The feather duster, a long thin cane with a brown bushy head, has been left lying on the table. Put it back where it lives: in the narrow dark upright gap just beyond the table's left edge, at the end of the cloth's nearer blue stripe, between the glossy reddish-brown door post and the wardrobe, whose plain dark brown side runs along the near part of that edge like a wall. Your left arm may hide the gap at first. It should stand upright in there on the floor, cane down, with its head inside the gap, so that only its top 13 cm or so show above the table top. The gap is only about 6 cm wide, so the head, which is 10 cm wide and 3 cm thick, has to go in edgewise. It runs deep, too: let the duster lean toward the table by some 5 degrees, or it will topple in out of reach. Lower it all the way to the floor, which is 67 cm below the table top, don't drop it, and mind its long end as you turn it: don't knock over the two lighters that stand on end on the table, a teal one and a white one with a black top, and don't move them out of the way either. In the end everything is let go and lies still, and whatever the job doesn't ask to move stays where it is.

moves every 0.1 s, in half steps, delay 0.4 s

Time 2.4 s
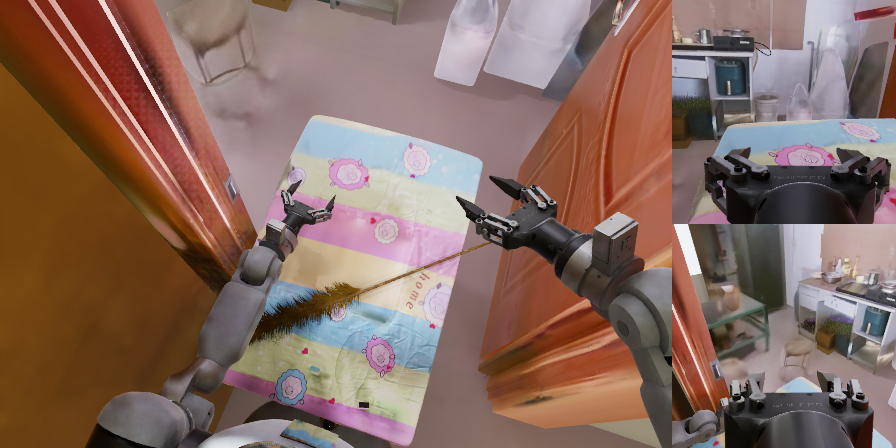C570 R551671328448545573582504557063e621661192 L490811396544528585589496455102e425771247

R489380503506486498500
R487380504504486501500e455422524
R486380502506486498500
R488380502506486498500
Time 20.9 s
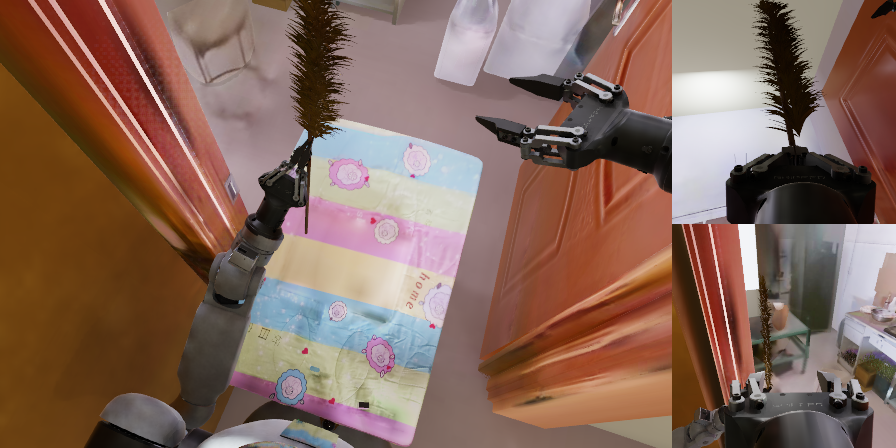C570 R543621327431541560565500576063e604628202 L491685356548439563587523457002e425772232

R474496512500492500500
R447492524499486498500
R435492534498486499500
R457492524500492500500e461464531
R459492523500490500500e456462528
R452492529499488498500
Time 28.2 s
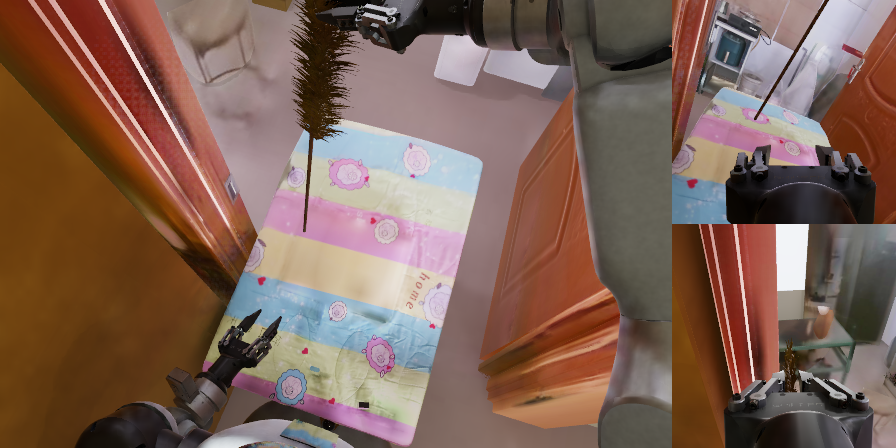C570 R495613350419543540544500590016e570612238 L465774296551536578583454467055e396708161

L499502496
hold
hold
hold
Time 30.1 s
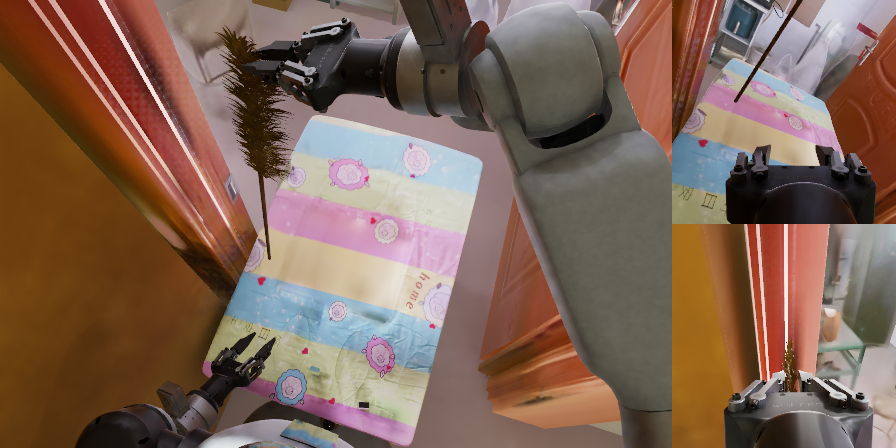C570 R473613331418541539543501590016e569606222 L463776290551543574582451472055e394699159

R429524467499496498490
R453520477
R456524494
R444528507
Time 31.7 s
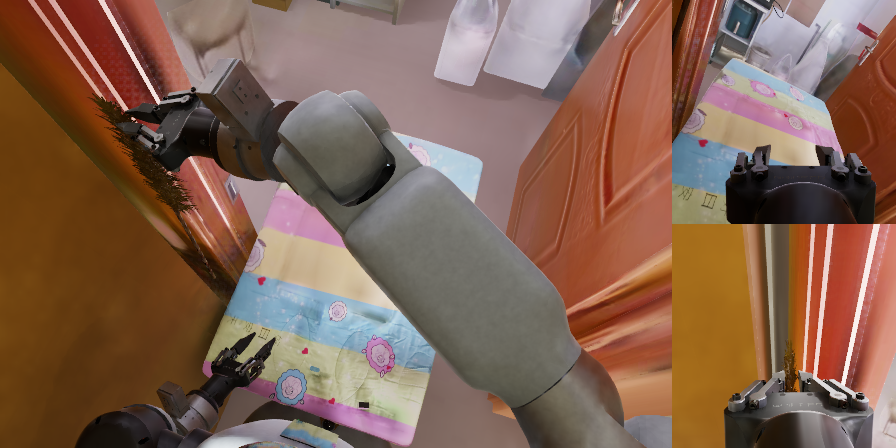C570 R435634328418541539543500591016e558606232 L463776290551543574582451472055e394699159

R487578500
R493560498e520526538
R496562501e528534544
R493564498
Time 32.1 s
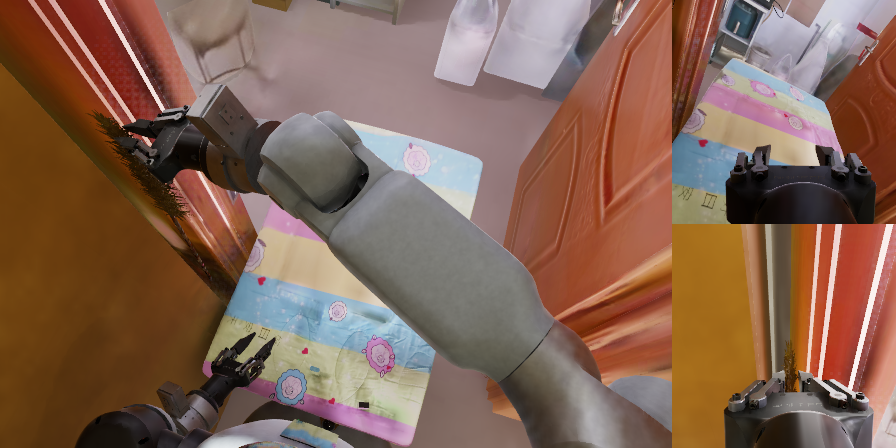C570 R431646329417541538542500591016e560610239 L463776290551543574582451472055e394699159

R493578496
R497560497e520534538
R499564498e526542544
R495564497499498504490
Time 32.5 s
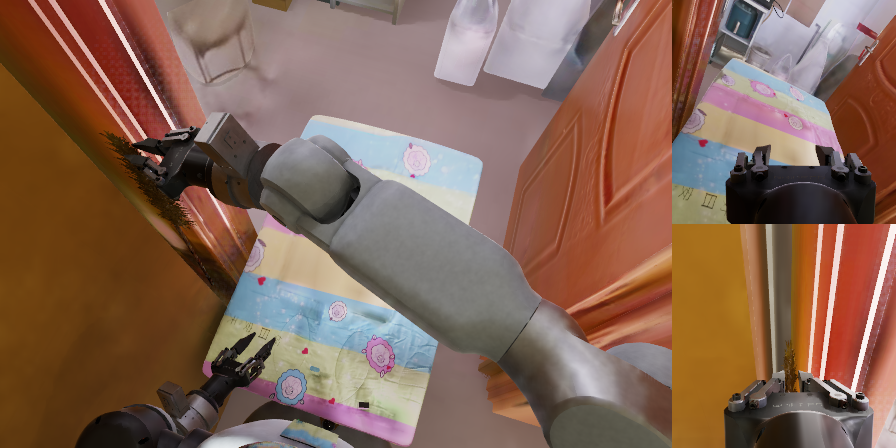C570 R429658329417541538542500591016e563615247 L463776290551543574582451472055e394699159

R494578495
R499562496
R497562497e517546541
R494568500e520560551
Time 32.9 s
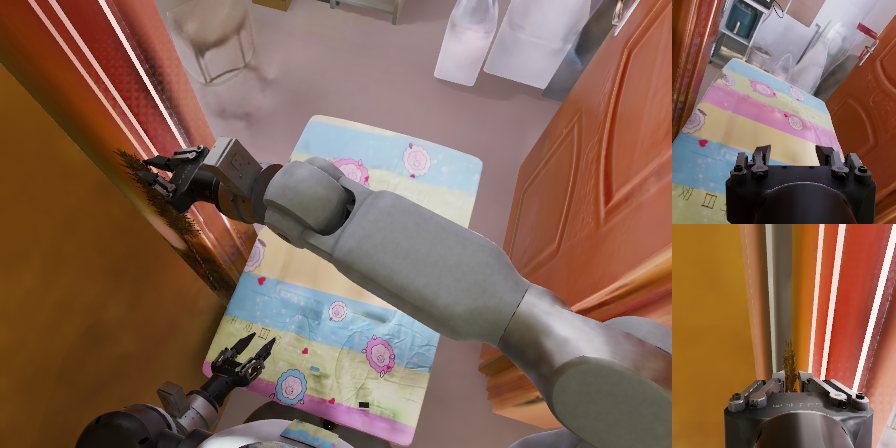C570 R428670330417540538542500591016e566621254 L463776290551543574582451472055e394699159

R492580494
R493554492
R494558495e508548533
R494568500e511564543
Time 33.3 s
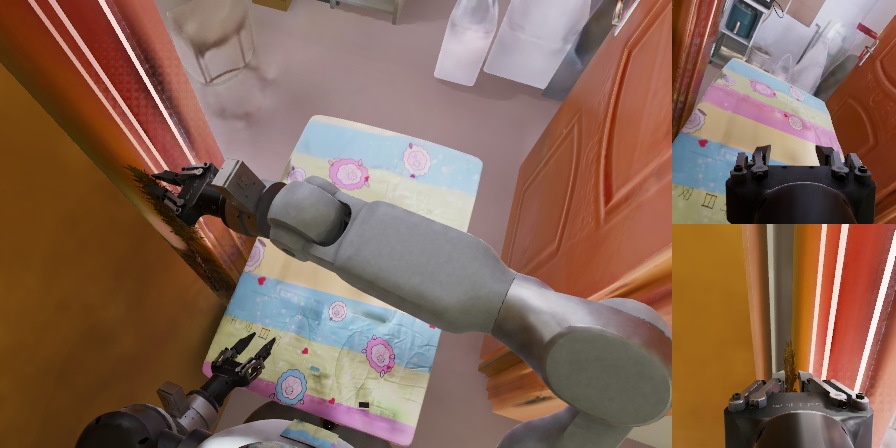C570 R428683331417541538542500591016e568628260 L463776290551543574582451472055e394699159

R490580495
R489554491
R492558494e505554530
R493568498e509572535
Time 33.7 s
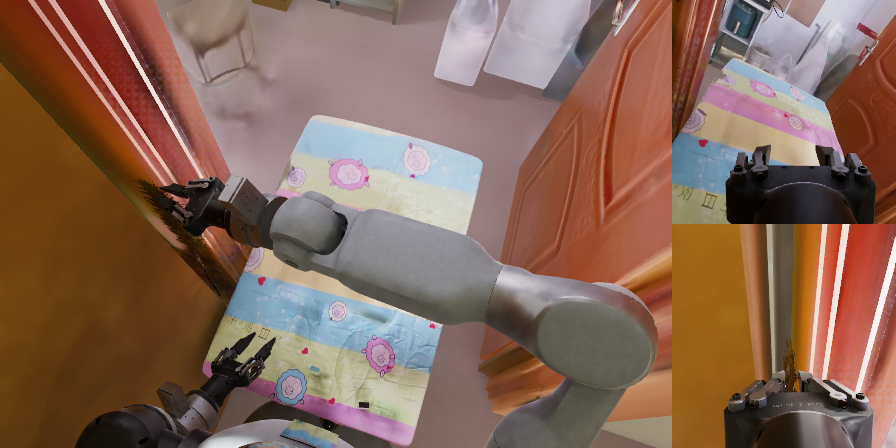C570 R427695331417541538542500591016e569637267 L463776290551543574582451472055e394699159

R490578495
R492552494
R492556494498498501490e503560522
R491566498e506580525
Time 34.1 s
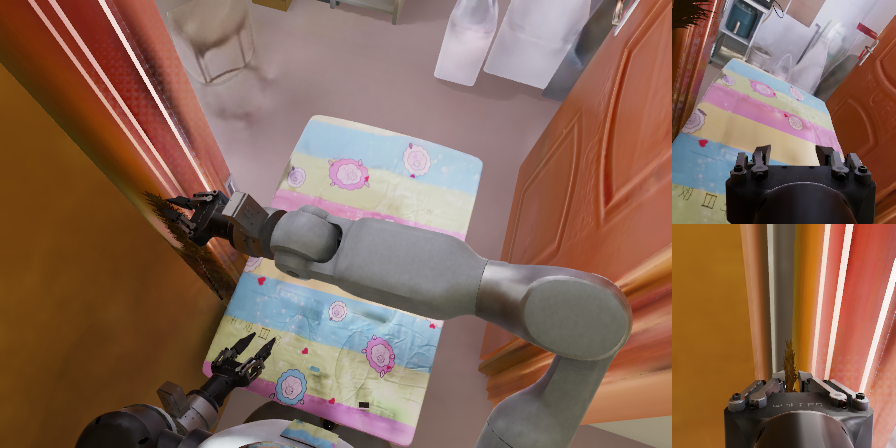C570 R426707331417541538542500591016e570647273 L463776290551543574582451472055e394699159

R493578496
R493552498
R493556498e502564514
R493564498502500501490e505584515
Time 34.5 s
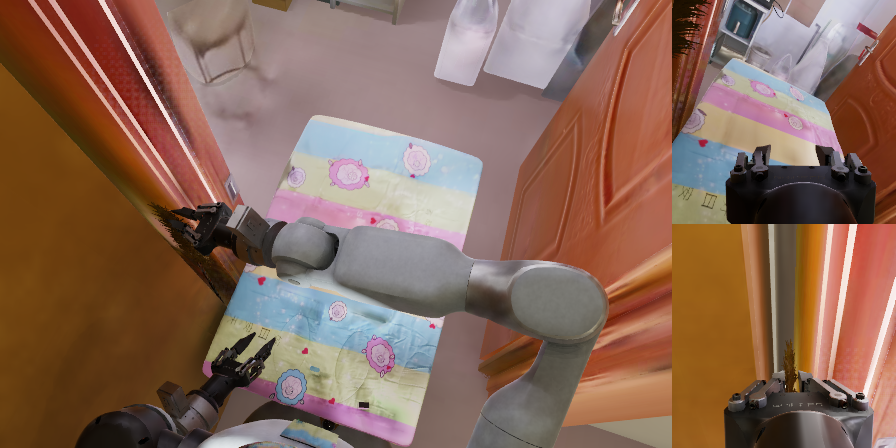C570 R425719331417540537541501591016e570659278 L463776290551543574582451472055e394699159

R492578494
R494552495
R494554495e501564504
R494564495e502584501
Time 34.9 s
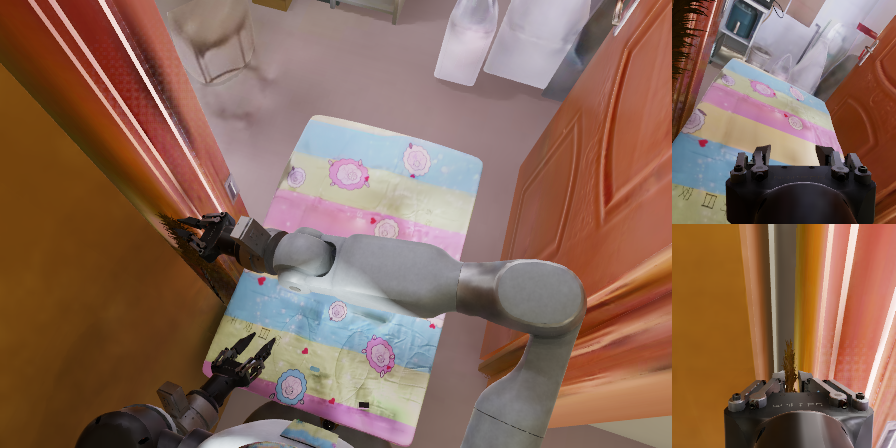C570 R424731332417540538541500591016e570671281 L463776290551543574582451472055e394699159

R494578495
R497552497
R496552495e500562494
R493562492e501580489
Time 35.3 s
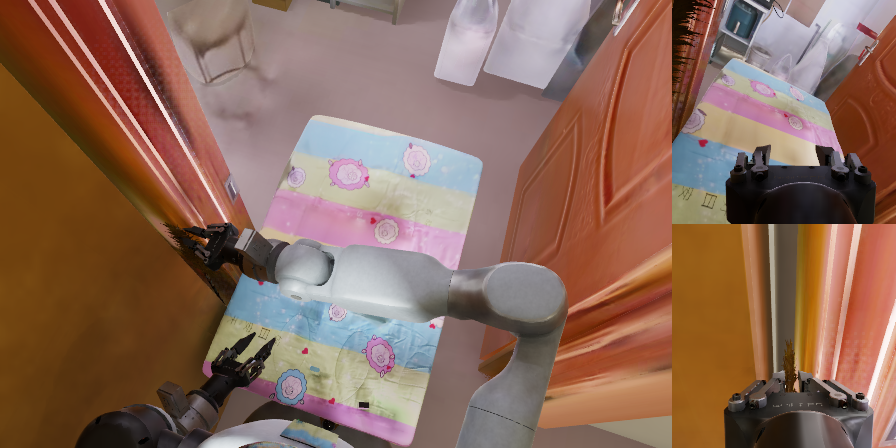C570 R423744332416540538541500591016e570684282 L463776290551543574582451472055e394699159

R496576493
R496550495
R498552494e498558486
R495562491e498574480
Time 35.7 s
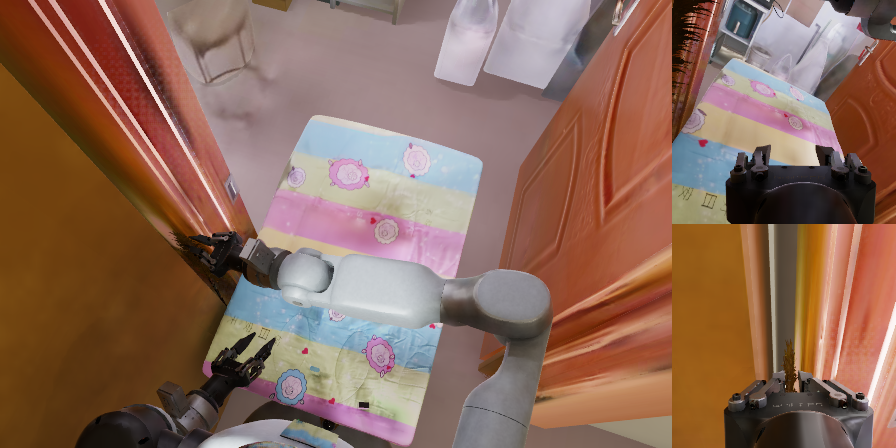C570 R423756332417540538542500591016e569696282 L463776290551543574582451472055e394699159

R498576492
R498550494
R498550492e494552481
R493560490e492566475
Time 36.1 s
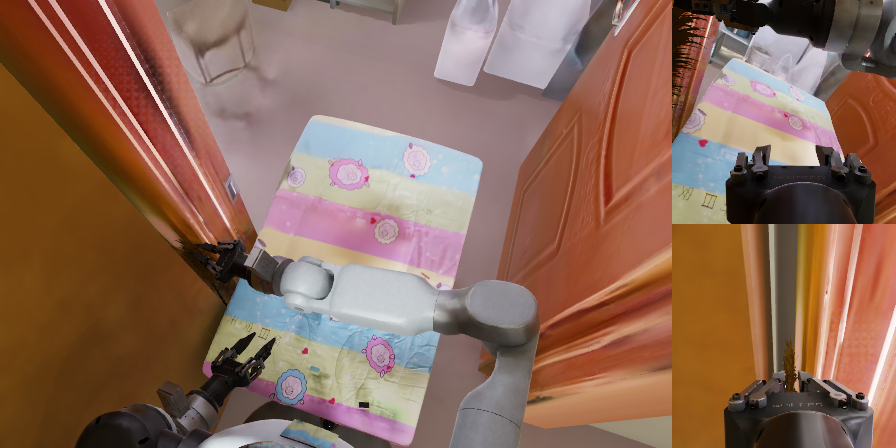C570 R423768332417540538541500591016e569708280 L463776290551543574582451472055e394699159

R498576492
R499550496
R498550492e489546478
R493560490e485558471
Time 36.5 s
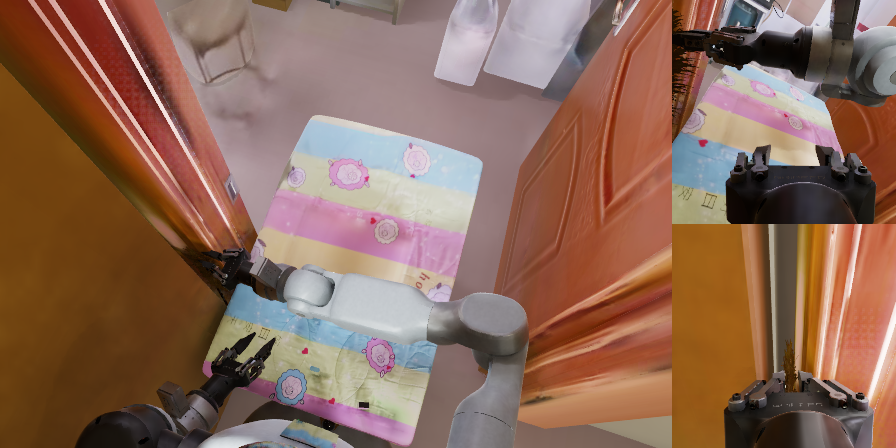C570 R423780332416540538541500591016e567718276 L463776290551543574582451472055e394699159

R495574491
R496550495
R498552492
R503568489e483548472
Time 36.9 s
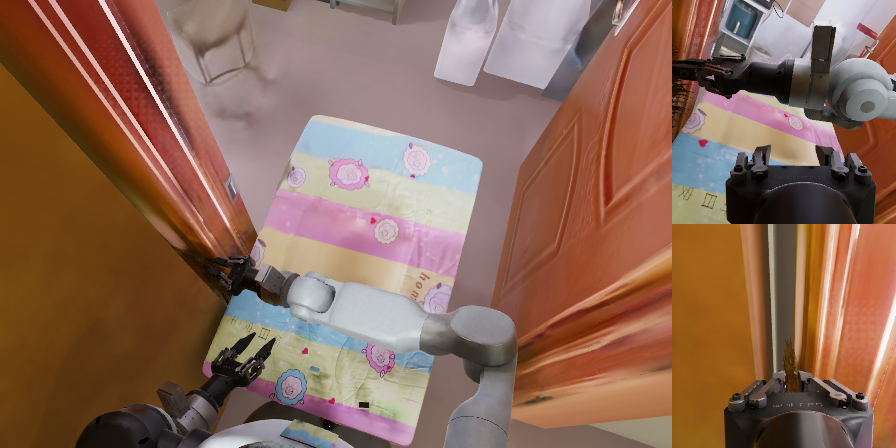C570 R424792332416540538541501591016e565727273 L463776290551543574582451472055e394699159

R503568489e484552467
R501548496
R499534498
R498530494
